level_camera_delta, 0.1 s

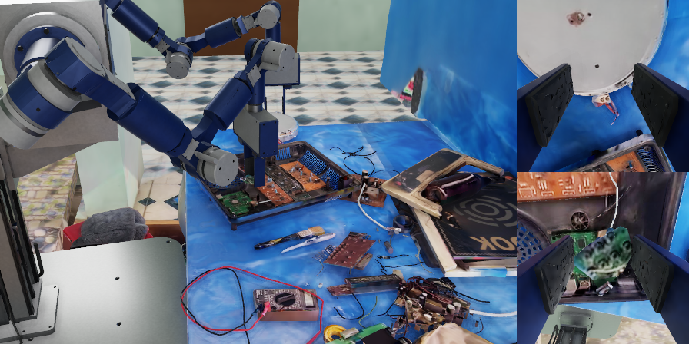R -4 610 1087, 0 100 -1, 42 -1 -91, 46. L 56 605 1505, 5 100 6, 100 -5 0, 47. Camera 704, 0 48 88, 100 -1 0

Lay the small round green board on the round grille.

R464499550501470500483 L500499564503512499495
